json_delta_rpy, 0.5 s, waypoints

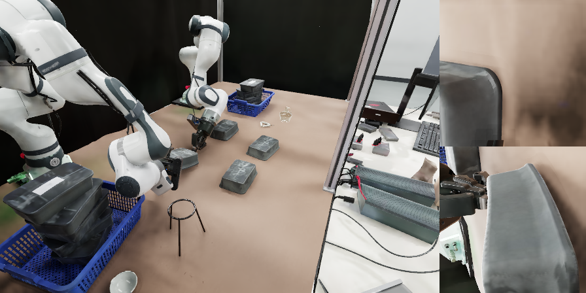R 366 -246 87, -35 87 -35, -2 -38 -92, 88. L 366 -82 26, -3 -78 -62, 2 62 -78, 0. Camera 948 -853 630, -42 75 -51, 87 49 0

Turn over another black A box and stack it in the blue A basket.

{"right": {"position": {"x": -0.6, "y": 1.0, "z": 2.1}, "rotation": {"roll": 0.2, "pitch": 0.3, "yaw": -0.1}}, "left": {"position": {"x": -1.3, "y": 0.5, "z": 0.8}, "rotation": {"roll": 0.0, "pitch": 0.0, "yaw": -0.1}}}
